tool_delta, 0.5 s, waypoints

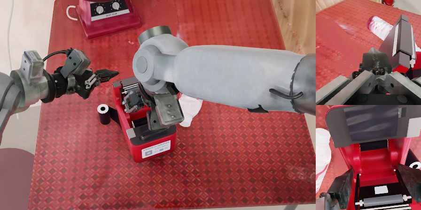R -26 790 493, -12 94 31, -94 -1 -33, 66. L -101 762 569, 75 43 51, 56 0 -83, 0. Camera 914, 0 85 53, 100 0 0

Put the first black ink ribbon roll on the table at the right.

R523504580501502498499 L500500500
